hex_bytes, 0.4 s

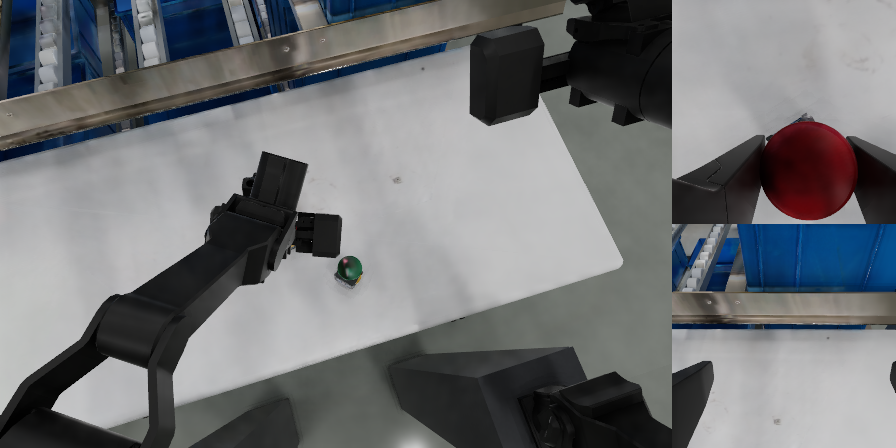R 175 310 267, -25 63 74, 95 2 30, 86. L -78 662 200, 3 93 37, 100 0 -8, 34. Camera 746, 1 95 30, 100 -1 0

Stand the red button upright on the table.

8008008008008008000007ED80183E800800800FFF
